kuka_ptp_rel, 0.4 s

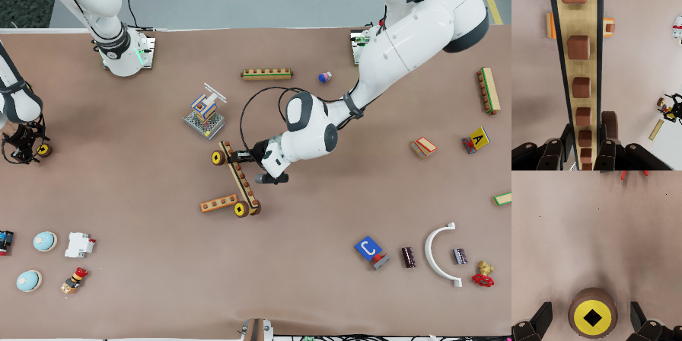R joints -27 19 -5 -141 5 160 64, 400 -783 11, 0 -1 -100, -99 17 0, 86. L joints -5 47 -47 -105 -39 162 -11, 479 -55 116, -9 -76 -64, 28 -64 72, 31. Camera 861 37 1038, -35 -2 -94, -1 100 -2

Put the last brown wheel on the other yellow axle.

R: PTP_REL {A1 -0.16, A2 0.05, A3 0.16, A4 0.04, A5 0.86, A6 0.05, A7 -1.13}
R: GRIP(28.6)
L: GRIP(0.0)
